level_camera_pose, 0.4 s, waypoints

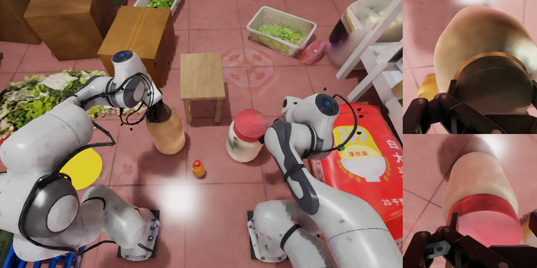R 261 791 403, -16 96 24, -81 1 -58, 88. L -202 813 525, 15 99 0, 12 -2 99, 87. Camera 1107, -2 89 46, 100 2 0
R565698351484596524419501442088 L450703381515599500512498599087

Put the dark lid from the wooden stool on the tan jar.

R565698351484596523419501441088 L450705380514599496524500597047
